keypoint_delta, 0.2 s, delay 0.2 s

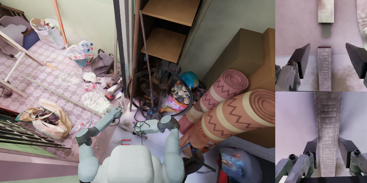R -11 1545 367, -22 97 11, -44 1 -90, 32. L -223 1487 477, -17 98 6, 45 2 89, 56. Camera 1563, 2 87 49, 100 -2 0

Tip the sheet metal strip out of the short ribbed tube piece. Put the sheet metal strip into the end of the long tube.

R499500501498500494503500504 L505491499500502502496500494
